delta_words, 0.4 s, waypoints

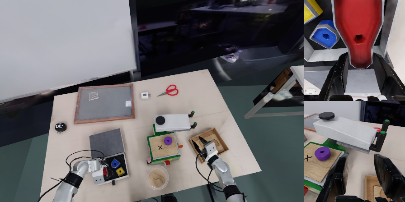R 234 880 275, -47 27 84, 87 -2 49, 38. L -256 991 187, -4 97 24, -99 1 -17, 34. Camera 1067, 1 87 50, 100 -1 0

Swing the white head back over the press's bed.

R right 24 down 6 away 27 cw 6 tipleft 2 close 1 L right 0 tipaway 0 close 16
